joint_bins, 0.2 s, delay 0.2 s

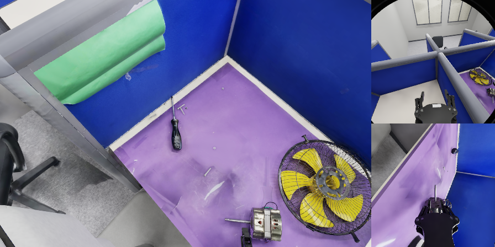R joints -59 43 9 -131 -70 -11 11, 280 -183 59, 71 45 -54, 39 39 84, 30. L joints -14 109 -13 -86 -84 57 -37, 470 444 530, 77 -27 -58, -34 -94 -3, 70. Camera 189 -52 748, 31 26 -92, 66 -76 1

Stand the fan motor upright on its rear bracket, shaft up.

139 127 119 133 127 129 132 107 128 128 128 128 128 128 128 255
